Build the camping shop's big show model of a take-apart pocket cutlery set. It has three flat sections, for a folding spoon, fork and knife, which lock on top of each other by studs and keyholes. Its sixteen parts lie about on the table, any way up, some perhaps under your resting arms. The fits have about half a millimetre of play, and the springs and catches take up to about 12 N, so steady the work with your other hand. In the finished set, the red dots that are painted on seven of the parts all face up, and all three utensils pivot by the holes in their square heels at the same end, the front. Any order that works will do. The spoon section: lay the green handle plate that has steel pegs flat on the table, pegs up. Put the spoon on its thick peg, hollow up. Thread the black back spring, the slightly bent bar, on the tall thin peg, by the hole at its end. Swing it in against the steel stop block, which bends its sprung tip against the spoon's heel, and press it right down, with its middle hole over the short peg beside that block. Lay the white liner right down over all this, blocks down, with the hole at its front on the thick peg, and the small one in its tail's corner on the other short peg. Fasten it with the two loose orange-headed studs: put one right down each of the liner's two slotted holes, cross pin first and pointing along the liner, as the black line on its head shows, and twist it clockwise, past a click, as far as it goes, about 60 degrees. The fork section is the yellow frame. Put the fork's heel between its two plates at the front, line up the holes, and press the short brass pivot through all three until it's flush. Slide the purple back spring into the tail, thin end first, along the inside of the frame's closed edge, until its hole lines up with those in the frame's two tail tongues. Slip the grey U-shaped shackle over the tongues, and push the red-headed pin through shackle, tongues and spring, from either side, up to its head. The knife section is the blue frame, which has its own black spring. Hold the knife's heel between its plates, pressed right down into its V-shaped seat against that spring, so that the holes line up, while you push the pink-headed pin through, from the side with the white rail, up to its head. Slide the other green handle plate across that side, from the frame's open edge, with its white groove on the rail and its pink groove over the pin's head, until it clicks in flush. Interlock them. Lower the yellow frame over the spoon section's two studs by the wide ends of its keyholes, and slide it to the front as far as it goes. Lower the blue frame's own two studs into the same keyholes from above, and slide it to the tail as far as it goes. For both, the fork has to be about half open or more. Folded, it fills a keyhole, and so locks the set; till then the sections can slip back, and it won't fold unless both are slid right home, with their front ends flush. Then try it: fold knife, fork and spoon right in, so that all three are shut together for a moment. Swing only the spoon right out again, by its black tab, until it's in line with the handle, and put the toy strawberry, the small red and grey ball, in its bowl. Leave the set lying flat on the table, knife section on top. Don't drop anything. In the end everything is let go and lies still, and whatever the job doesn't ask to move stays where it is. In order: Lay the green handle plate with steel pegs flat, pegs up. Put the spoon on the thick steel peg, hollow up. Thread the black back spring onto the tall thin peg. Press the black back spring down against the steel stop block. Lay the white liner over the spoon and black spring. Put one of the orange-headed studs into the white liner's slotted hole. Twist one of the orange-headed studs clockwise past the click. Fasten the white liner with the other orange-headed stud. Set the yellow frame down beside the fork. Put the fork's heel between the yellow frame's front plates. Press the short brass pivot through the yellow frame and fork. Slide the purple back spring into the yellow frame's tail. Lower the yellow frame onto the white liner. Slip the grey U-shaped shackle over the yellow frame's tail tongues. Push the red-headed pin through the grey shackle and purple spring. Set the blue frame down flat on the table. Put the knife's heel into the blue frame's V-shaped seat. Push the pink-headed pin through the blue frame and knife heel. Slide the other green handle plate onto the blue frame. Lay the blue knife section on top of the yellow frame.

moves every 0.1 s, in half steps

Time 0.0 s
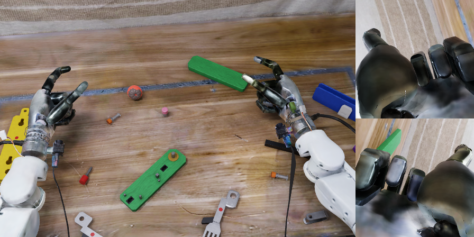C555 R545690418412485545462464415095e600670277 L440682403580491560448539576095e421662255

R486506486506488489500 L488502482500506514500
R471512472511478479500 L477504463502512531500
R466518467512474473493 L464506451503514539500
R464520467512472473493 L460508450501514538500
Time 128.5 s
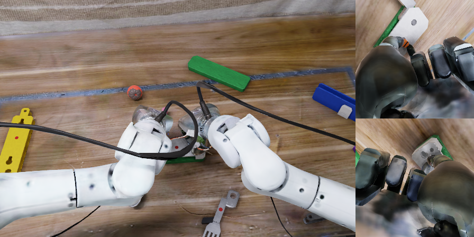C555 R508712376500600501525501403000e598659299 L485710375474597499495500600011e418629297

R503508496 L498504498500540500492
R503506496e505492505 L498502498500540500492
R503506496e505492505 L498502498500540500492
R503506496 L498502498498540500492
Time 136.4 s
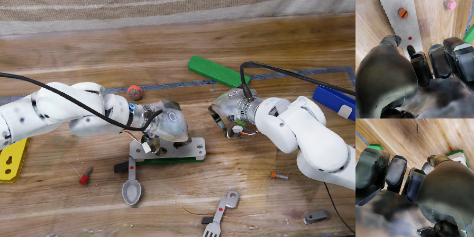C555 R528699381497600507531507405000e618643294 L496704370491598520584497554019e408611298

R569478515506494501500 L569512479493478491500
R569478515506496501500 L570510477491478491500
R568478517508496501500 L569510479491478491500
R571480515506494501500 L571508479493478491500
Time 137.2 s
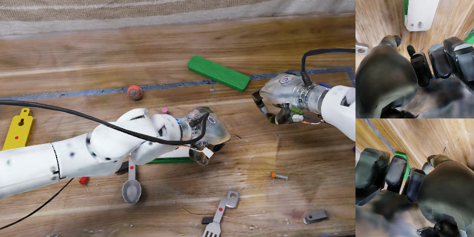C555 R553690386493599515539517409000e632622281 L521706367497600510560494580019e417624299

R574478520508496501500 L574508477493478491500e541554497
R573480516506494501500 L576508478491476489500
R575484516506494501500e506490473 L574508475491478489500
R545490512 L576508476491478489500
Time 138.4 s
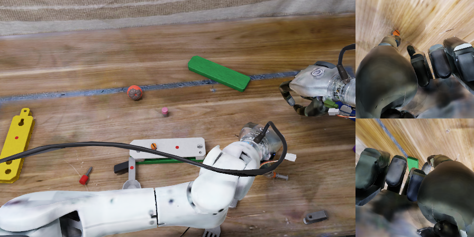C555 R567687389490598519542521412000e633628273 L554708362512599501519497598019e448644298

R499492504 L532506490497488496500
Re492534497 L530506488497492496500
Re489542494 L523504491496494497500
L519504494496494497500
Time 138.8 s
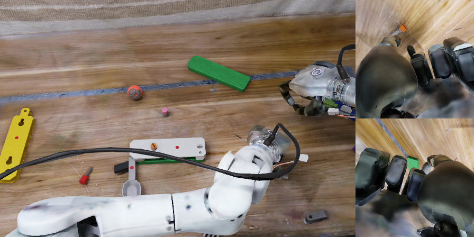C555 R567687389490598519542521412000e632633272 L559709361514599500513498599019e454646297

R504494503 L517504494496494497500
L517506492498494498500
Re494518499 L517504492498494498500
Re492522499 L513504492
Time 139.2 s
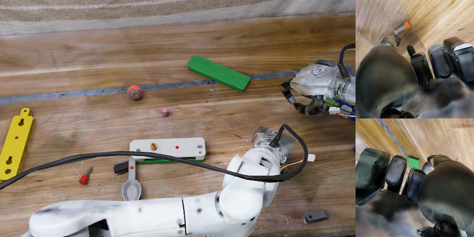C555 R567686390490598519542522412000e632635272 L562709361515599499509499600019e457647296

L507502495
R500496502
hold
L500504498
L500504498
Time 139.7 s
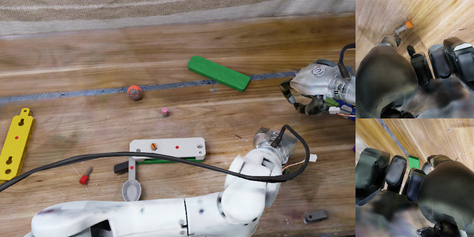C555 R567686390490598519542522412000e631636272 L562709360515599499508500600019e458647295

hold
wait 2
L504518497500506500500
L506536497500512500500
L503550496498514500500
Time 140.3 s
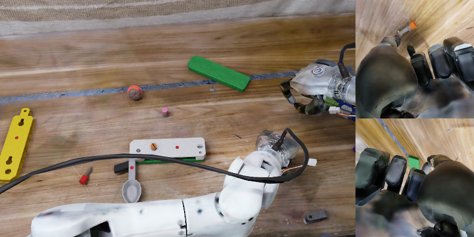C555 R567686390490598519542522412000e631636272 L565713360516599499515499599019e458648295

L498554498498514500500
L496534499498508500500
L494524501
L498518502
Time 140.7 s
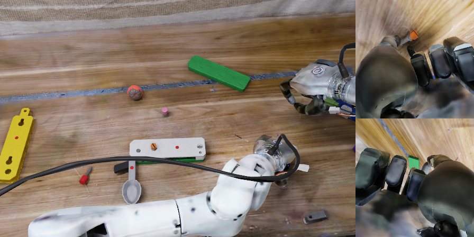C555 R567686390490598519542522412000e631636272 L564719360516599497519500598019e457649294

L500514498500500502480
L501506496500500502480
hold
hold
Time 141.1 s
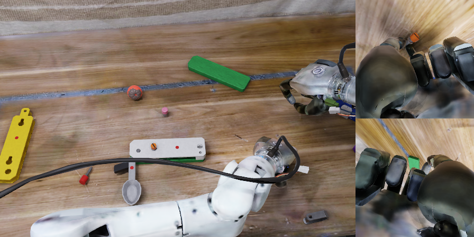C555 R567686390490598519542522412000e631636272 L564720360516599497519500598004e457649294

hold
L500474498
L500446498
L501450504
L499476508
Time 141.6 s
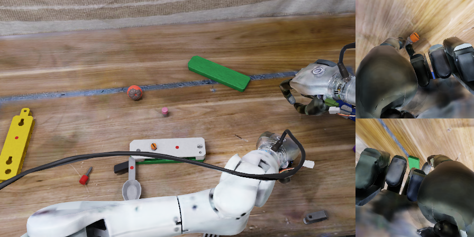C555 R567686390490598519542522412000e631636272 L565713359516599497519500598004e456647295

L496498503
hold
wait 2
L477492505509512505499
L457486508519522511499
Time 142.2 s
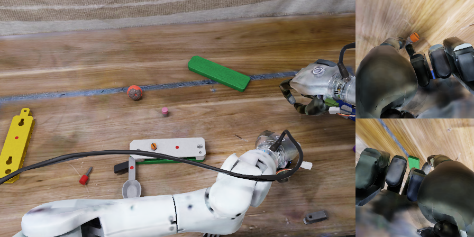C555 R567686390490598519542522412000e631636272 L563712359514599500525496597004e453646296

L440482514524526513499
L438484514526528516499
L438482514526528516499
L438482514524528513499
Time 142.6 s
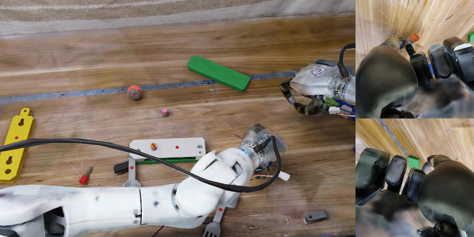C555 R567686390490598519542522412000e631636272 L552709361506599516544483588004e439640299

L440482514524526513499
L438484514526526516499
L440484512526528516499
Re496510501 L438484512524528515499
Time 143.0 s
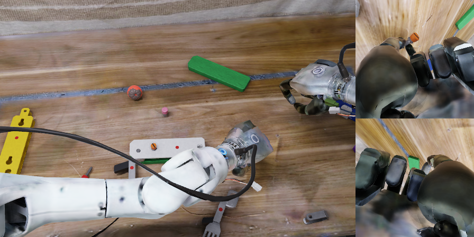C555 R567686389490598519542521412000e631636272 L541705363501595532562474574004e427632300

Re496510501 L438482514524526515499
L438480514524526513499
R474488501494496499514 L446484511522524513499
R446484495486492500508 L448488509519520513499
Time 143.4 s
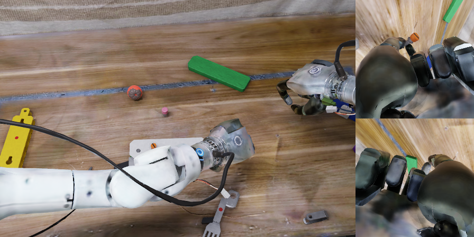C555 R563686389490598515544518412004e630638275 L531702365500588547576469558004e418624299

R434482495484490500500 L459488507515518510499
R432486493484490500500 L459488509517518508499
R428486493484488500505 L458486511517518508499
R430488493484488500505 L459490507515516510499
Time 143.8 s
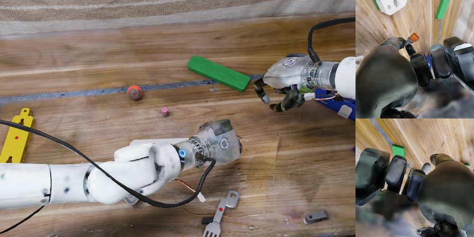C555 R550682387490599503550508414008e625638286 L523700367501582557584469544004e412619298

R432486493484490500508 L459488509517516510499
R430486493484490502507 L461486507517518510499
R432486493484490502500 L461490507515518510499
R434488495484490500506 L459488509515518508499
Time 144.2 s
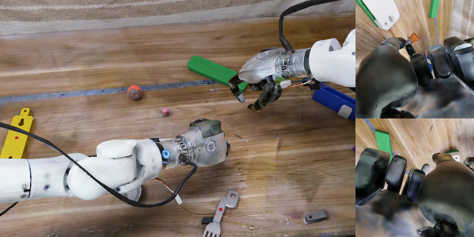C555 R536680385489599491556498417015e618640297 L517697367504575566591470528004e407614296

R430486493484488500506 L456488510517518510499e472482480
R434486493484490500500 L454490512517516510499
R436486494484490500505 L458488513515516508499
R432488493482490500500e458472557 L456486512517516508499
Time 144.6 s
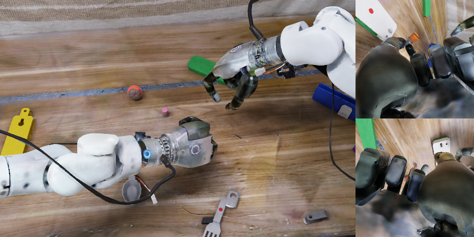C555 R525677384490598480562490422021e609641307 L511695368509568572595473515004e403611293

R434488493482490500500e462464556 L456490512517516510499
R438490496484490500500 L456490510515516510499
R432490493482490500500 L456488510515516510499
R436490494484490500500 L456488510515516510499
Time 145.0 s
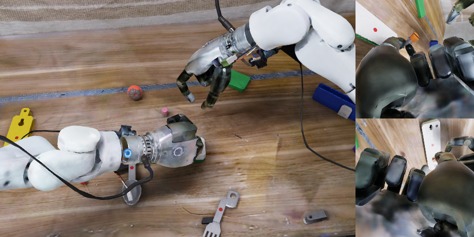C555 R511674382492594468568482429023e599636318 L503692370514560579598478500004e400607290

R442488496484492500500e456458543 L458490511515516510499
R450492495486492500500e465452538 L462492509513514508499
R460496499488494496500 L466492510511510506499
R466500496490494497500 L473494508509508505499
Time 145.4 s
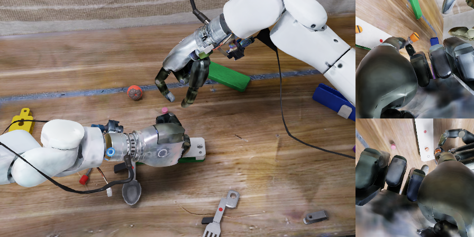C555 R499671380494590458572475436023e590629326 L497691371520553583598484487004e397605287

R474498499492496499500 L479496505507506505499
R484506498e496474512 L487496504
R493512495e507474507 L496498503
R501520494496500497500
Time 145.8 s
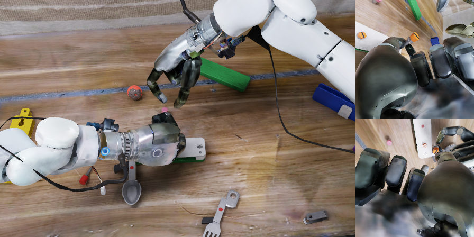C555 R495672380494589455573473437023e588625328 L495690371520551584598486485004e397604287

R495518489
R493514491
R493514491498498500500e503484504
R493512491e503480504
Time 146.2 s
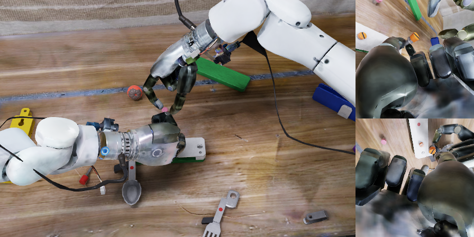C555 R493674378495588454574473439023e588625328 L495690372520551584598486485004e397604287

R504510501
R504506501
R504502503
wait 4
R503516494
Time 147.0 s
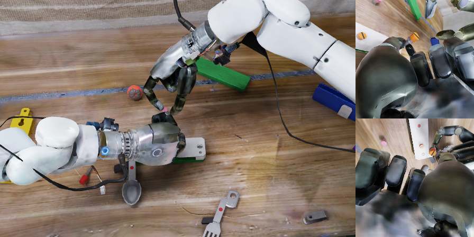C555 R493675378495589454574472439023e588623328 L495690372520551584598486485004e397604287

R502528488498502500500
R500528486
R500524488
R499518492e506494499
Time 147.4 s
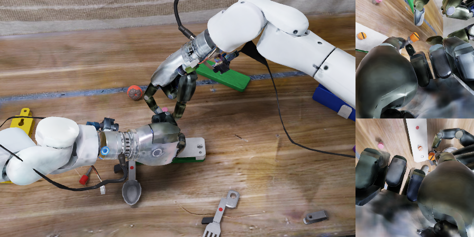C555 R493679376495588453574472439023e589625327 L495690372520551584598486485004e397604287

R501520492e506492499
R501518492
R499512494
R501512494
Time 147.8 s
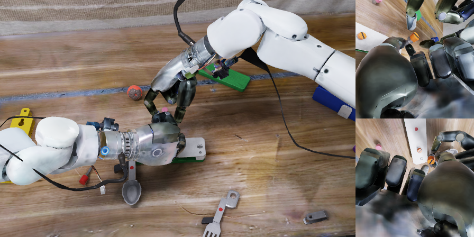C555 R493682375495588453574472439023e590625327 L495690372520551584598486485004e397604287

R501516492
R501516492
R499510494498500500475
R500504498498500500475
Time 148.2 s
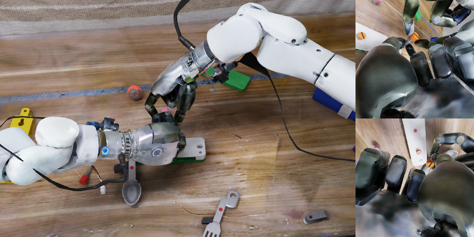C555 R493684374495588453574471439011e591625327 L495690372520551584598486485004e397604287

R500502498498500500491
R500502498500500500491
R500502498500500500491
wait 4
L498500500500500500518
L498500500500500500518
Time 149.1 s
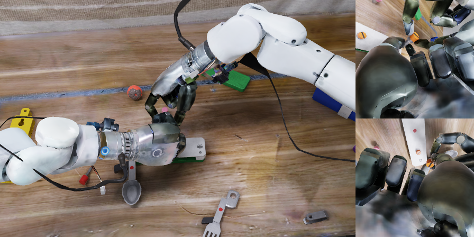C555 R493684373495588452574471439011e591626327 L495690372520551583598486484011e397604287

L500500500500500500512
hold
hold
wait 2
L497480490
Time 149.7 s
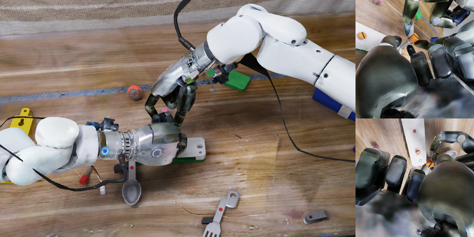C555 R493684373495588452574471439011e591626327 L494690371520551583598487484017e396603286

L495460479
L493446475
L493444473
L494464483
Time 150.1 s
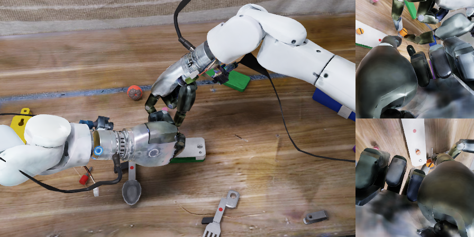C555 R493684373495588452574471439011e591626327 L493681367520551583598487484017e393599282

L499484494
hold
hold
hold
R520512505510512501491 L482498500491488491500
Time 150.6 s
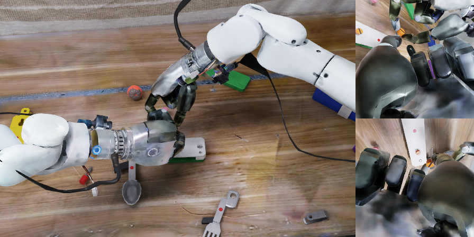C555 R494684374494588454573472437011e593626325 L493680366520552583598485486017e392599280

R539524507520522505491 L464498501484476484500
R549534496523524507491 L451500504480470481500
R536532487523520509491 L452500500480470481500
R536530487523522507491 L455500502482470482495
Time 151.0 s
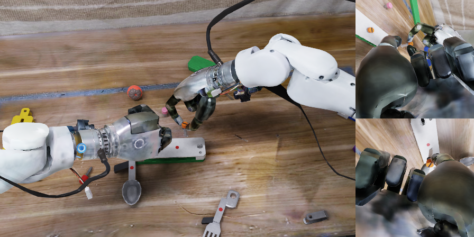C555 R504690377483594472560487421011e609628314 L484680367511561579596472508017e389599274

R540530491523524507491 L459502503480470481495
R538532489521522507492 L463504503480470481500
R538536489521520507492 L465504503482470482500
R522548489513512506492 L471506504482470482500
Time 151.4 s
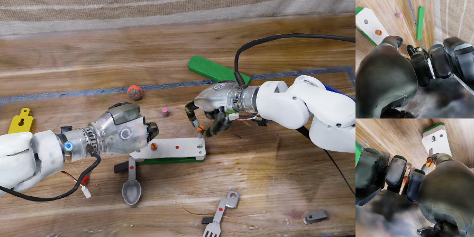C555 R513697378476597491547504412011e619629303 L477680368504570571587463532014e387600269

R508562487504506503492 L475510503480470481500
R499544490 L481510504480470481496
R499522492 L483512504480470481500
R496502497 L487514504482472482500
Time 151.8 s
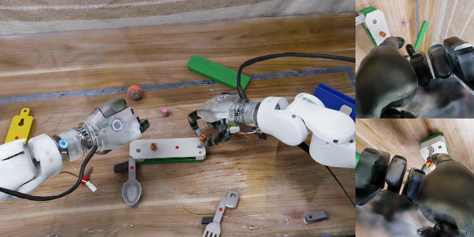C555 R513703376475596492545504411011e620632301 L473682369499579561572458555008e386602267

R496502497 L491516507482472482500
L493518505480470481500
L497518506480472481500
L499516504481472479500
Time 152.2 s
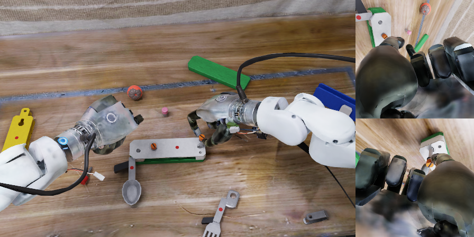C555 R513703376475596492545505411011e620632301 L470686371499587549553459575008e387604268

L497516506482472482500
L499518506482472482493
L501518506480472481493
L505520507480472481500
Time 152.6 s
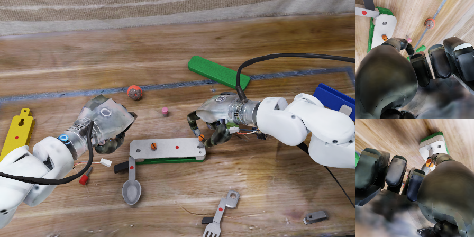C555 R513703376475596492545504411011e620632301 L469690372502593536530465589000e388606270

L509518507482472482500
L515522506482472482500
L519526507480472481500
L525528509481472479500
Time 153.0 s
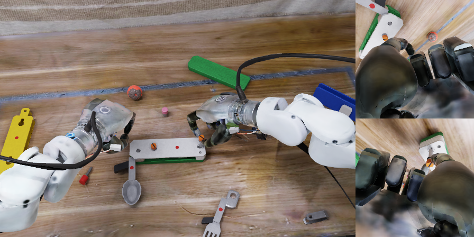C555 R513703376475596492545504411010e620632301 L471695374508597524506476597000e391610275

L527526512483472480500
L528528514482472482500
L532530514482472482500
L534530517484472482500
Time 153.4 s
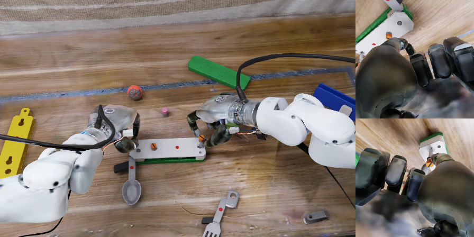C555 R513703376475596492545504411010e620632301 L475701376518598513483490598000e396616281

L536532517484472482500
L525520511489484489500
L515520506495492493500
L505526505499494496500
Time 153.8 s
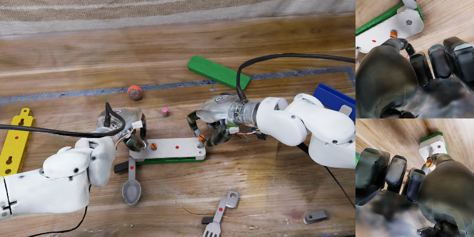C555 R513703376475596492545504411010e620632301 L479705377523597509473498596000e400622285

L504532503496494497500
L504528501496496497500
L504518503
L502516502
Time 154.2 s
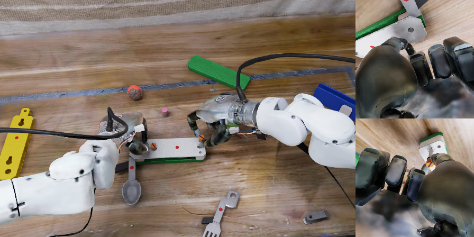C555 R513703376475596492545504411010e620632301 L480710378525597508470500596000e402625285

L502514500
L500512500
L500512500
L498512498
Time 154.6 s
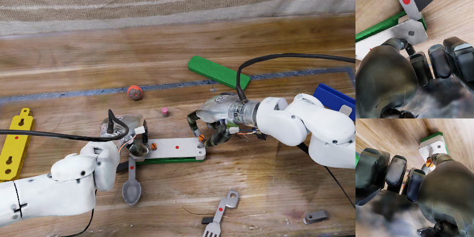C555 R513703376475596492545504411010e620632301 L480712378525597508470500595000e403626285

L499512496
L499508496
L498506498
L498506498
L498506498
L498506498
L498506498
L498506498
L498506498
L498504498
L499504496
L499506496
L498506498
L499504496
R500502500502498502492 L499504496
